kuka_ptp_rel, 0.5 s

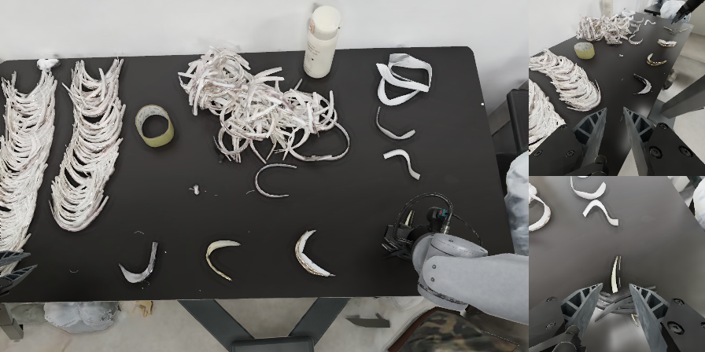R joints 4 -19 -53 -123 126 -12 -51, 326 -296 53, 41 -15 -90, -36 -93 0, 39. L joints 43 9 -2 -81 -58 -19 -54, 296 448 138, 41 -58 -71, -82 -58 0, 25. Camera 165 22 925, 33 -2 -94, -6 -100 0

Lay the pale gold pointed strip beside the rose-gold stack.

R: PTP_REL {A1 -6.07, A2 -6.39, A3 1.69, A4 9.43, A5 3.13, A6 -2.44, A7 6.14}
R: GRIP(34.7)
L: GRIP(24.9)
